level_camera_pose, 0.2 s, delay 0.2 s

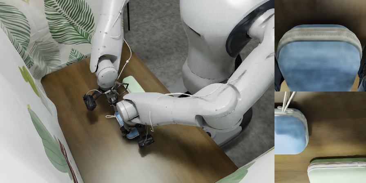R -131 793 492, 0 100 0, -48 0 88, 120. L -30 859 364, -2 100 3, -88 0 -48, 83. Camera 873, -1 82 57, 100 1 0
R467698373500600500452500588120 L492715341498600503412500452083

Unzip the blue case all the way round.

R462701378500600500452500588120 L492715341499600503412500452060
